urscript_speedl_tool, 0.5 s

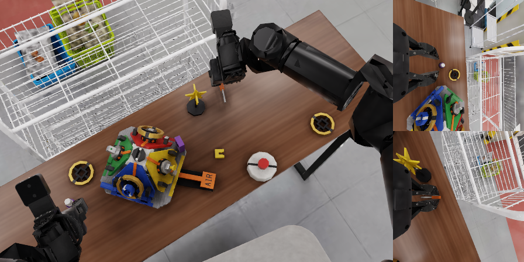R 70 1014 533, -4 97 25, 98 0 18, 9. L -303 950 169, -24 87 44, 88 0 48, 38. Camera 1089, 0 93 36, 100 0 0

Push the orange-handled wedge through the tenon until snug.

speedl(in_tool([0.009, 0.000, -0.034, 0.00, 0.00, 0.00]), a=5) # right
rq_move(255) # right
speedl(in_tool([0.000, 0.000, 0.000, 0.00, 0.00, 0.00]), a=5) # left
rq_move(156) # left
